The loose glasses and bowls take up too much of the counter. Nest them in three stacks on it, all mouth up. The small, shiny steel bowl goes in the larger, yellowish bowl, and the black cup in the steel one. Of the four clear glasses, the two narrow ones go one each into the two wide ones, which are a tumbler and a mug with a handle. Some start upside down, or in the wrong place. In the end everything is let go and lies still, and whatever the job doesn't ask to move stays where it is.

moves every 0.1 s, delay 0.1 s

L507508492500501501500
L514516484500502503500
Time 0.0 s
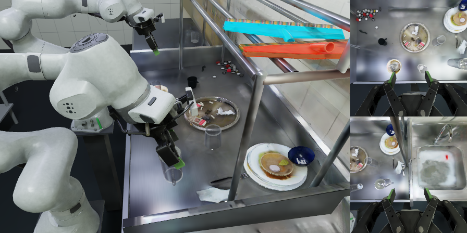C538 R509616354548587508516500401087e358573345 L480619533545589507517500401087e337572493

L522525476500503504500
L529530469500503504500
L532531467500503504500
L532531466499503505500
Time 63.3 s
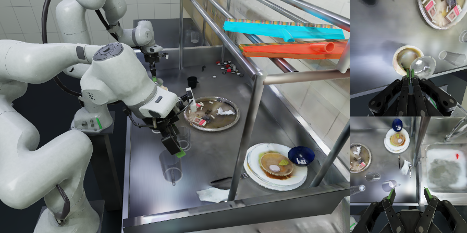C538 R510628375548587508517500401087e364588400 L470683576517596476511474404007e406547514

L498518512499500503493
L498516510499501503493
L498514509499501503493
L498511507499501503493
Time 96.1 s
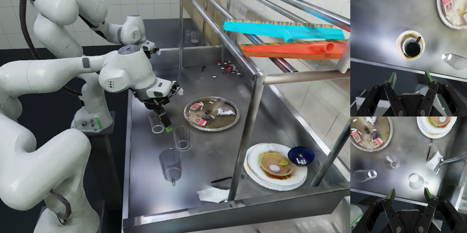C538 R496656432533594508540493409087e357604402 L455670567510599501540497408087e390550479

R485519542499498505500
R489515534499499504500
R489516535499499505500
R489516537499499506500
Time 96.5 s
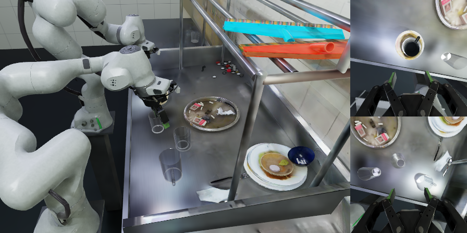C538 R492661443530595507544493411087e358606404 L455670566511599501540497408087e389551477

R487519542499499506500
R488515535500500506500
R487516537500499506500
R485516539500499507500
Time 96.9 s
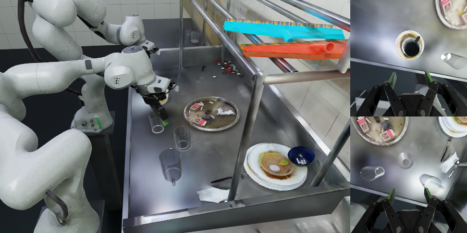C538 R490666453528596506547491412087e359607406 L455670566511599501540497408087e389551477

R484518543500498507500
R485515536501499507500e513481506
R485515538501499507500e515478507
R484515540501499508500
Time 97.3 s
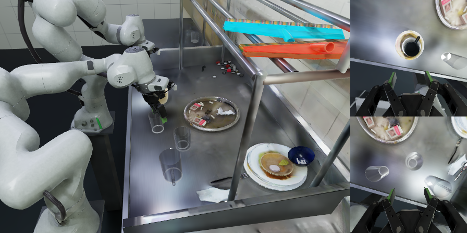C538 R488671463526596504551490415087e362608409 L455670566511599501540497408087e389551477

R483516546501498508500
R485512539501499507500
R486512540501499507500
R489507528502500506500e516473503 Le506500500
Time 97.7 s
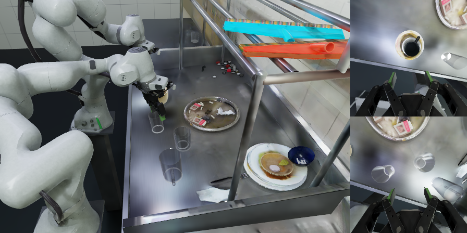C538 R485677473522598503555490417087e365607412 L455670566511599501540497408087e389551477

R487509532501499506500e517475504 Le506500499
R487505523502500505500e515468500 L501500502e506500499
R488501516501501505500e514464496 L500499503e505500498
R490496508501502504500e513460492 L500499502e505500499
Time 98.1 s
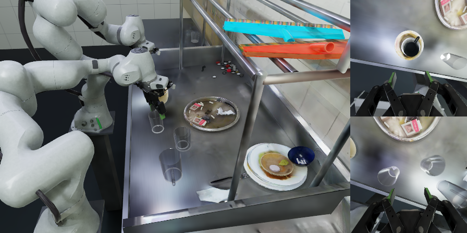C538 R483681481520598504557492418087e369605415 L455670566511599501540496408087e389551477

R491494502500502504500e513457490 Le504500499
R490494500500502504500e514455489 Le502500500
R490494499500502504500e515455488 Le501500500
R490495500500501504500e515456488 Le501500500
